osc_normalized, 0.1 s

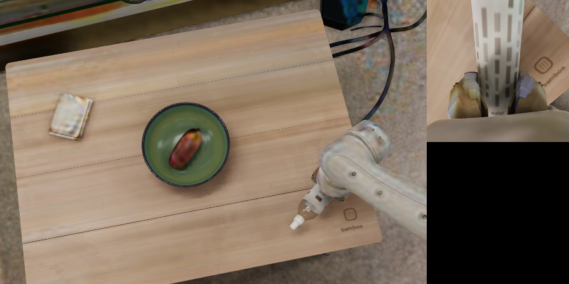R 408 -332 57, 0 0 -100, -84 -55 0, 51. Camera 243 -26 1250, 26 -7 -96, -24 -97 0

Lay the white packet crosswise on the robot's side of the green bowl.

[0.004, 0.010, 0.002, 0.000, 0.000, 0.000, 0.82]
